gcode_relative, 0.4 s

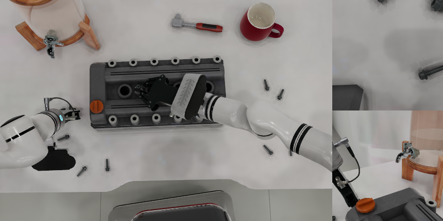R 396 53 113, 42 77 -48, 88 -48 0, 12. L 373 262 22, 34 -2 -94, 7 100 1, 22. Camera 160 12 972, 20 -2 -98, -10 -99 0

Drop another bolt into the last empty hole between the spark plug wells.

T1 G91 G1 X1.7 Y2.2 Z-3.8 A0.0 B0.0 C0.0 S0.0
T2 G91 G1 X-1.2 Y-0.6 Z-6.3 A0.1 B0.0 C-0.1 S22.8
